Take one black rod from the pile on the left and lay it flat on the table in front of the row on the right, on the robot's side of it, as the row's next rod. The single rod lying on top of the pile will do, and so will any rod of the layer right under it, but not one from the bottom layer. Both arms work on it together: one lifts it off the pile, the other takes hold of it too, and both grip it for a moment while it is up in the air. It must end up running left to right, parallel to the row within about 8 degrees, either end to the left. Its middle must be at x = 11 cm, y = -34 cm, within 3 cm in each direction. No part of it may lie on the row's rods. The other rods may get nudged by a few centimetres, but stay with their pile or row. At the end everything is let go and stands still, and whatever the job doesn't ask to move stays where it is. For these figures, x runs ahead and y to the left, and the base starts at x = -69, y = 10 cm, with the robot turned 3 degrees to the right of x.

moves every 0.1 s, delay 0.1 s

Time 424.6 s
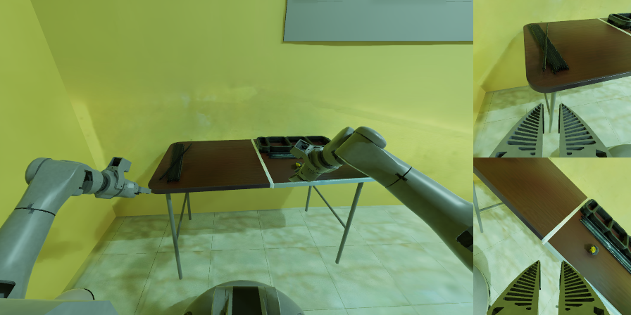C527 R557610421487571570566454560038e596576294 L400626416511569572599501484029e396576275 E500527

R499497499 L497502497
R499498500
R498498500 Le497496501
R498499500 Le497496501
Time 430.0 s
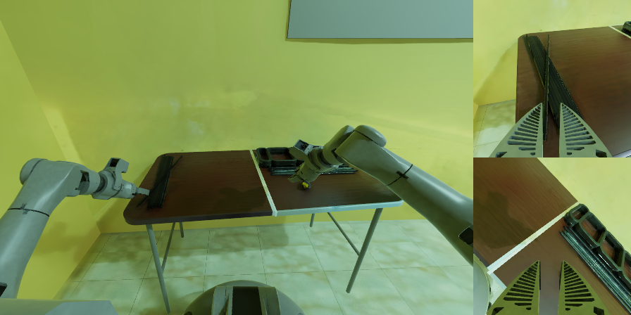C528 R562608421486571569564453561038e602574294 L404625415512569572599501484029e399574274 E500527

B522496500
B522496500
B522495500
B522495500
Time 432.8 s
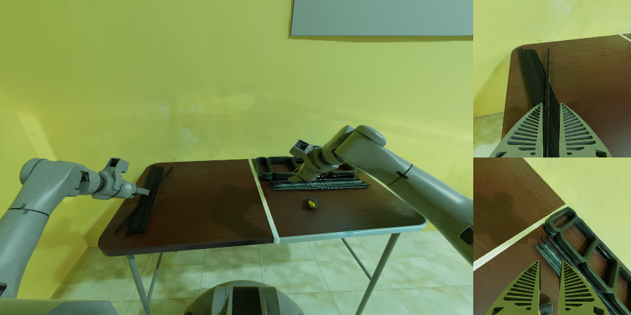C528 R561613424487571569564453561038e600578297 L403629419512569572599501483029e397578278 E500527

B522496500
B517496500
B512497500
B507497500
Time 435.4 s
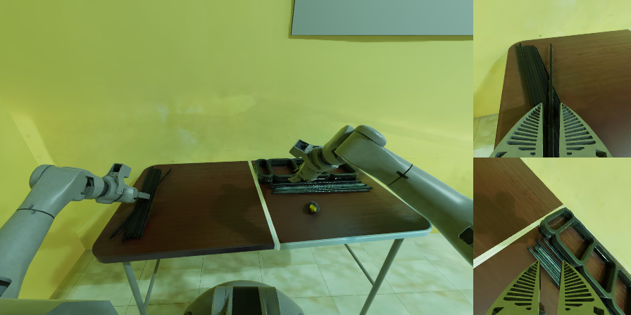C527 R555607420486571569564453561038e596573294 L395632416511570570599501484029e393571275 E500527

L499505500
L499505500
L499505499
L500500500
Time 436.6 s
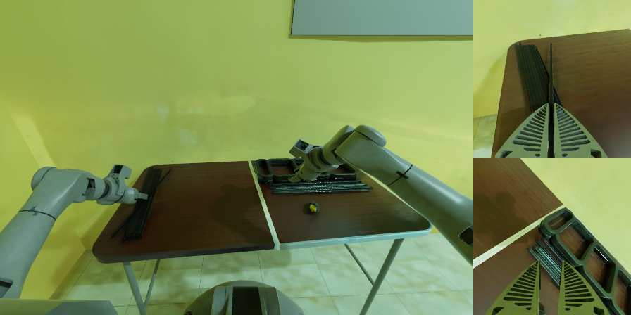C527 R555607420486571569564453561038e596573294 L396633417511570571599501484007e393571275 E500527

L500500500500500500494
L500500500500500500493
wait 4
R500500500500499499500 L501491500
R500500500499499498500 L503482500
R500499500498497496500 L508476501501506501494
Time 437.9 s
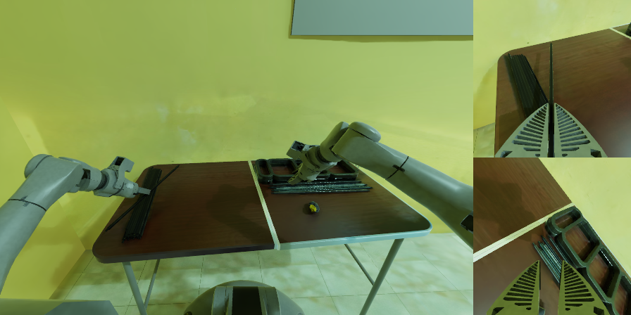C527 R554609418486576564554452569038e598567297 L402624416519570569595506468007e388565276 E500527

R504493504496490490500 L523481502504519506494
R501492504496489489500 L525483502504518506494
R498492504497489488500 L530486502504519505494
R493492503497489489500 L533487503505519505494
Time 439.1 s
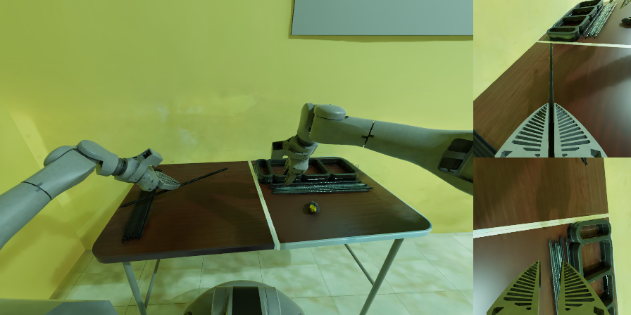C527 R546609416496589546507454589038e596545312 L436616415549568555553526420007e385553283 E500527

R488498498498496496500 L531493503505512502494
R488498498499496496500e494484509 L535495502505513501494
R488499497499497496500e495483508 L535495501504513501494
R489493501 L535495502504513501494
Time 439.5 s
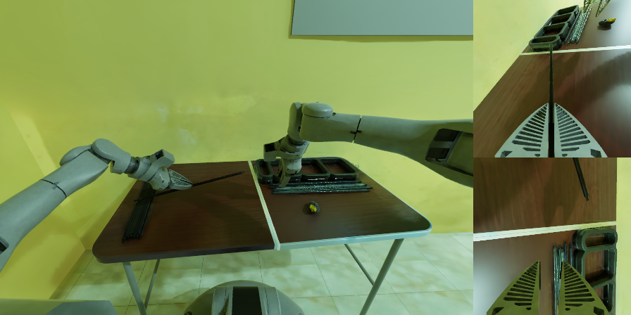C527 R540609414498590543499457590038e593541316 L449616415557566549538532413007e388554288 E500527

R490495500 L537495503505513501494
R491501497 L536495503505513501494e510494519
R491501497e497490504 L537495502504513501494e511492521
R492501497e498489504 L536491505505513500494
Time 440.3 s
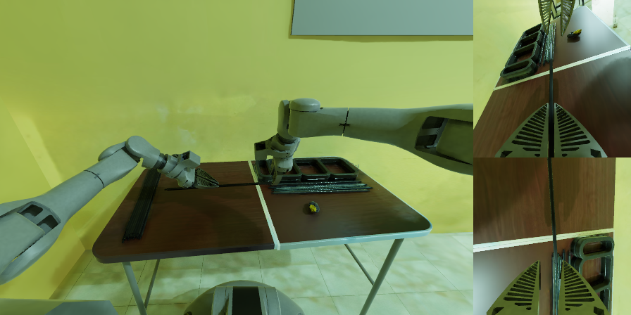C527 R533608414498590544498456590038e589537319 L477616415569564534506541409007e399552302 E500527

R501507499 L525496502502505499494e507492511
R502512501e500498501 L525496502e505493508
R502516503e499499501 L527493505
R501510506 L533495503
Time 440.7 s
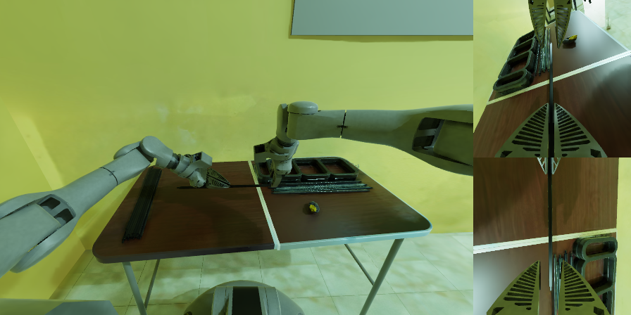C527 R533611414499590543499457590038e589537319 L489617415571563531501543410007e403551307 E500527

R500508504 L527497502
R500511502 L522497502
R501512501 L518498502
R501511500 L516498501
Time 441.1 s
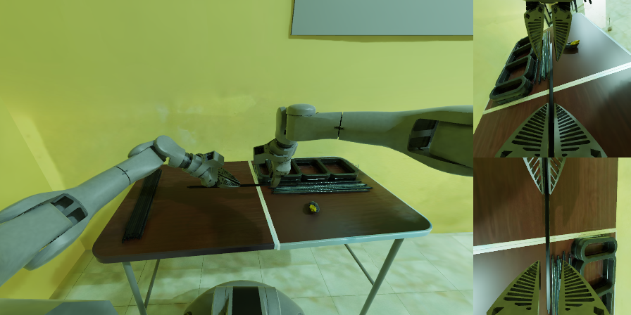C527 R533613417499590544499456590038e588537319 L499616415571563531501543410007e406552309 E500527

R501509500 L513497501
R501508499 L511497501
R501508499 L509498502
R501508499 L508498502
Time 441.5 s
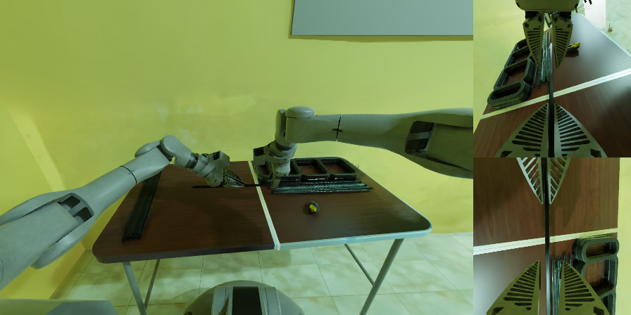C527 R533615417499590544499456590038e587538319 L503616415571563531501543410007e408553310 E500527

R501507500 L507498502
R501507500 L507499502
R501507499 L506499501
R501506499 L503498501e499495502
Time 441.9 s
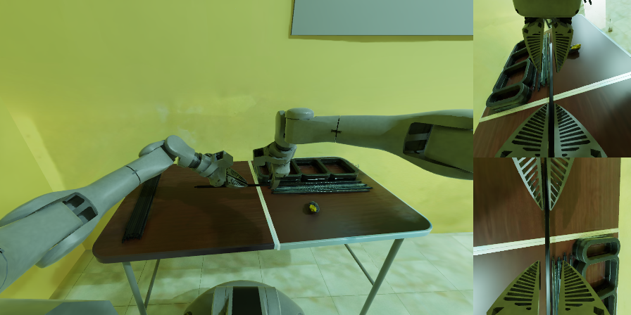C527 R533616418499590544499456590038e586539319 L506616415571563531501543410007e409553311 E500527

R501505499 L501498501e498495502
R501504499 L499496503
R501504498 L501496502
R502504498 L501497501
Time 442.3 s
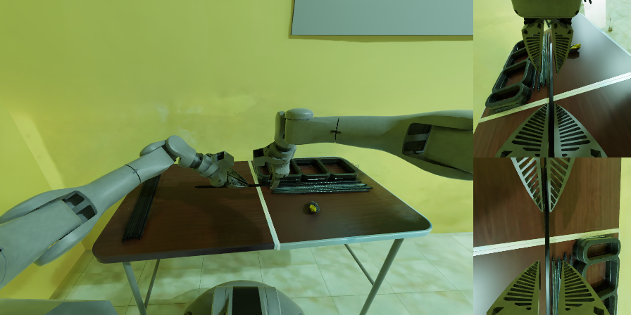C527 R533616418499590544499456590038e586539319 L506616415571563531501543410007e409552311 E500527

R501503499 L501498501
hold
hold
hold
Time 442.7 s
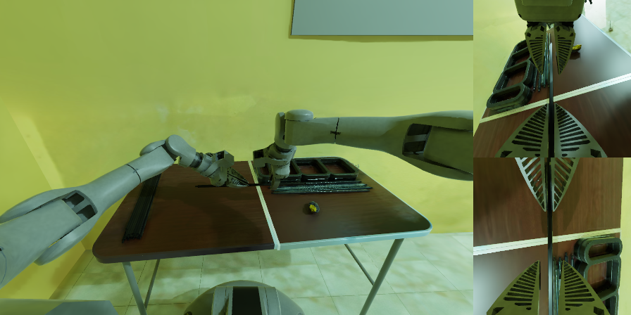C527 R533617418499590544498456590038e586539319 L506616415571563531501543410007e409552311 E500527

hold
hold
R500500500500499500461
R500500500500499500461
R501500500500500500481
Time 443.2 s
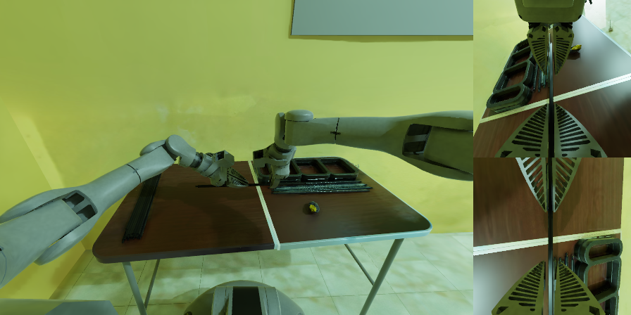C527 R533617417499590543498457590013e586539319 L507616415571563531501543410007e409552311 E500527

R501499500500500500493
R501499500500500500494
R501499500500500500494
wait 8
L499500500500500500530
L499500500500500500530
L500500500500500500523
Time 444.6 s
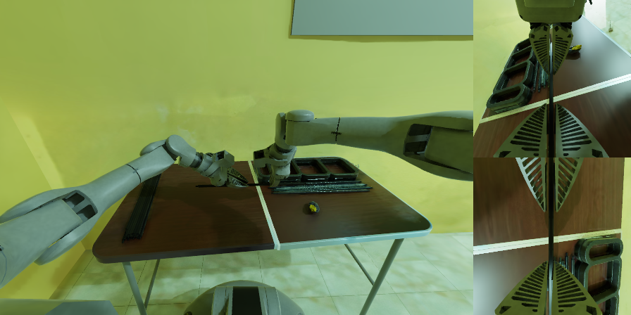C527 R533617417499590543498457590007e587539319 L507616415571563531501543410022e409552311 E500527

hold
hold
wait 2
R508500501 L497495499
R517499502 L495491497
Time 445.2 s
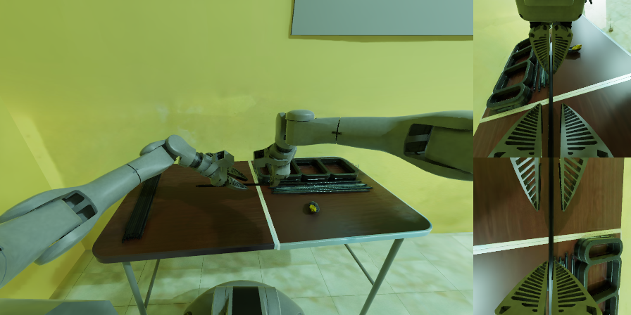C527 R534617418499590543498457590007e588539319 L506616415571563531501543410034e409552311 E500527

R529499502 L491485496
R535499502 L488483494
R530499502 L489486495
R530499503 L488485494
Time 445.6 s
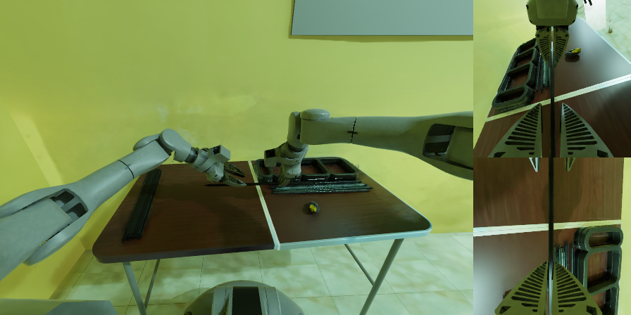C527 R544617418499590543498457590007e594538316 L503610414571563531501544410034e405550309 E500527

R534500503 L487480493
R539500503 L484477493
R540500503 L490487495
R540500504 L496496498
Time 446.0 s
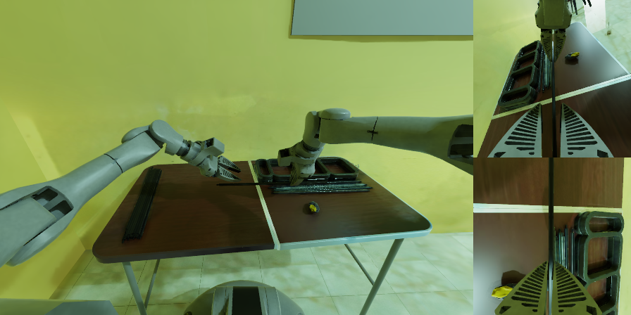C527 R557617419498590543498457590007e601538311 L498602412571563531501543410034e401548307 E500527

R541500504 Le497492501
R541501504 Le497491501
R541502504 L497496503
R541503504
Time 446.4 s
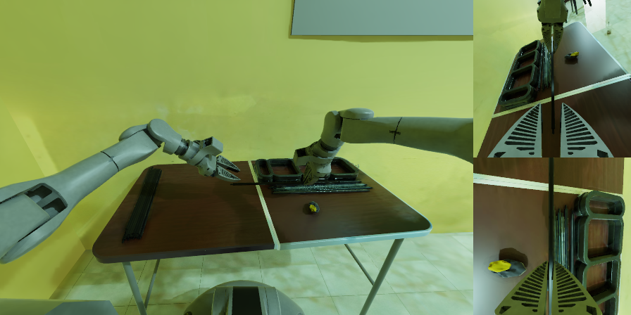C527 R572617420498590543498457590007e607537307 L497602411571563531502543410034e400546307 E500527

R541504503
R541506503
R541507503
R540510502
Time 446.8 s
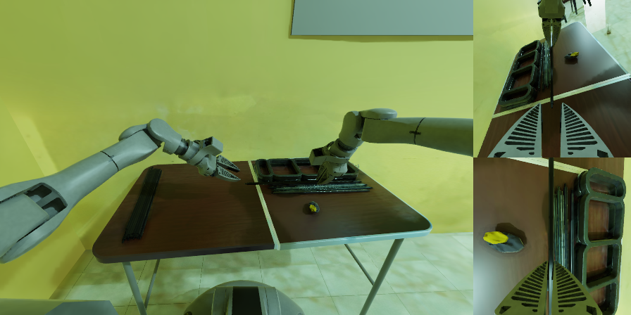C527 R587617421498590543498457590007e611537303 L497602411571563531501543410034e399546307 E500527

R539511502
R539513502
R538516502 Le498494501
R537519501 Le498493501
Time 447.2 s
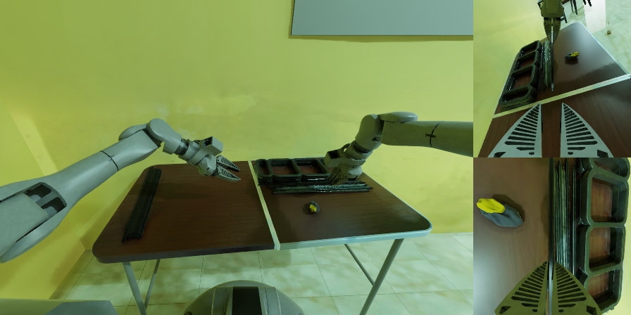C527 R601621423498590544498456590007e612538301 L498602411571563531501543410034e399545307 E500527

R532519500e496513500 L498498502
R520515500e495511501
R511520497
R507520499
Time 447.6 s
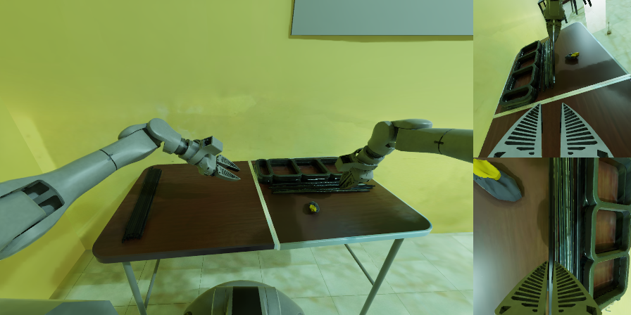C527 R613626423499590544498456590007e611541301 L497601411571563531502543410034e399544307 E500527

R506519499
R505517499
R504514499
R503512499
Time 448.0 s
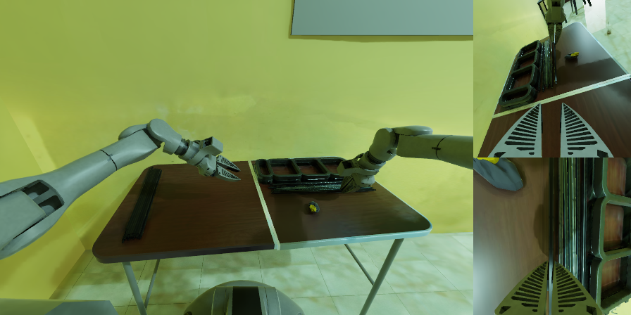C527 R615631423499590544498456590007e609543302 L497602411571563531501543410034e399544307 E500527

R502511499
R502510499
R502510499
R502510499
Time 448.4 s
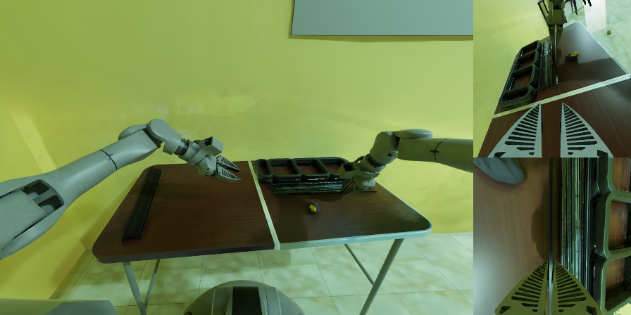C527 R617634423499590544498456590007e608545303 L497602411571563531501543410034e399544307 E500527

R501509499
R499506499 Le499495501
R498504499 Le499495501
R498504499 L498497502
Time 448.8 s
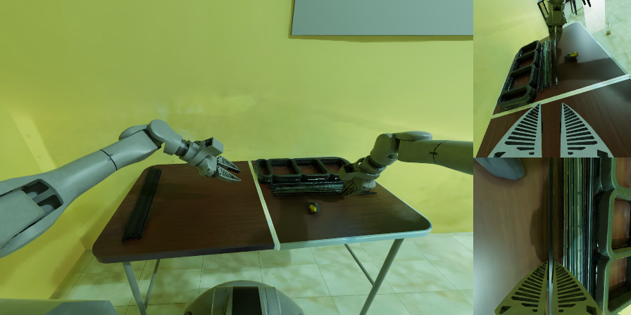C527 R618635423499590544498456590007e607545303 L498602411571563531501543410034e399543307 E500527

R499504499
R499504499
R499503499
hold
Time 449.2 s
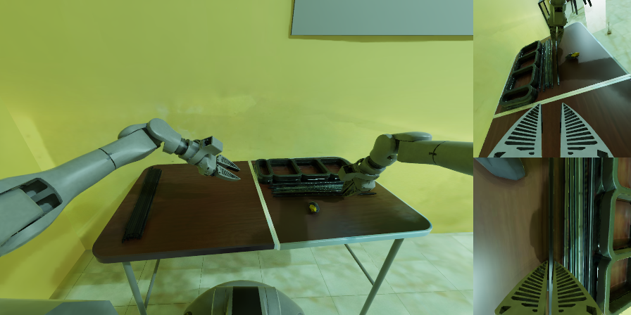C527 R617636423499590543498457590007e607546303 L497602411571563531501543410034e399543307 E500527

hold
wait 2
R500499500500500500515
R500499500500500500515
R500494498500500500513
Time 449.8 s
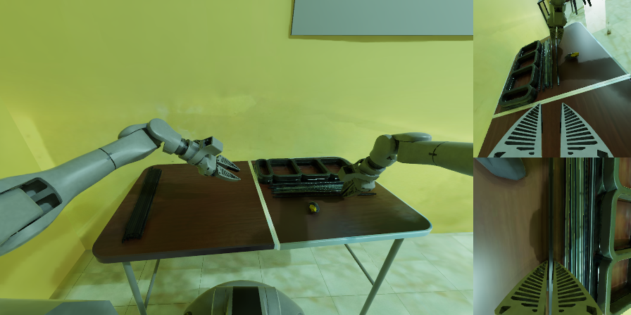C527 R617636423498590543498457590013e608546303 L497602411571563531501543410034e399542307 E500527

R501490497
R503477493
R504466490
R505454488
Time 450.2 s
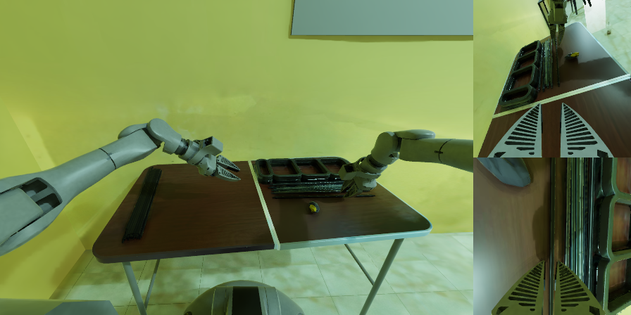C527 R616632420498590543497457590020e611543300 L497602411571563531501543410034e399542307 E500527

R505447488
R504463494
R504483500
R503494501
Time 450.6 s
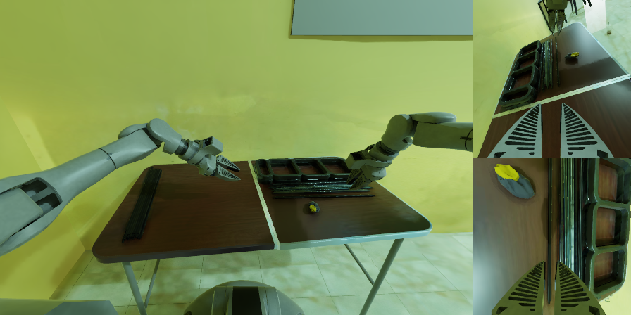C527 R616618416498590543497457590020e617538295 L497602411571563531501543410034e399542307 E500527

R503495502
R503495502
R502496501
R501498501
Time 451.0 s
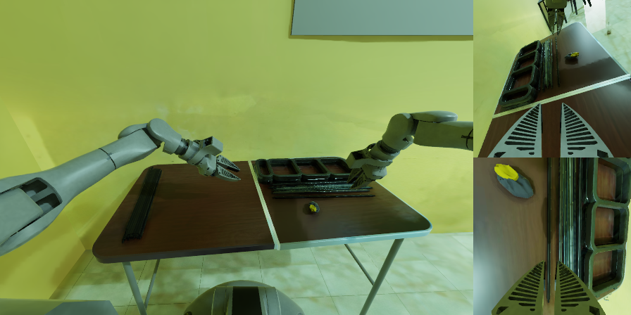C527 R617618416498590543497457590020e617537295 L497602411571563531501543410034e399542307 E500527

hold
hold
hold
hold
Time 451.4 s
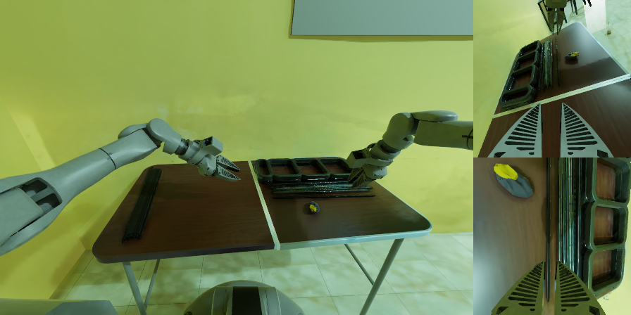C527 R617617416498590543498457590020e617537295 L497602411571563531501543410034e399542307 E500527

hold
hold
hold
hold
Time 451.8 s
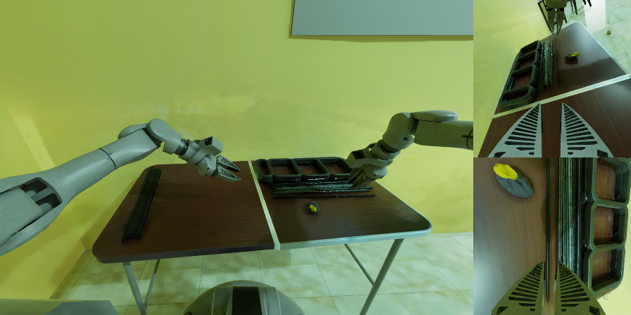C527 R617617416498590543498457590020e617537295 L497602411571563531501543410034e399542307 E500527

hold
hold
hold
hold
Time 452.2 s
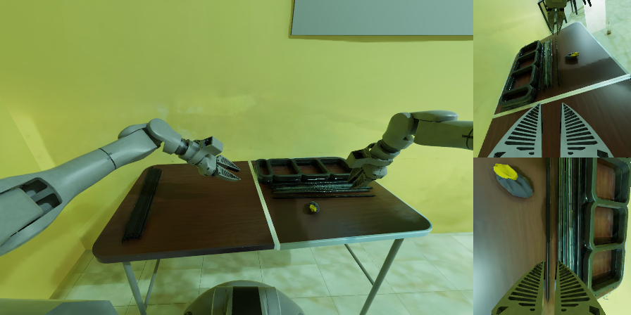C527 R617617416498590543498457590020e617537295 L497602411571563531501543410034e399542307 E500527

done
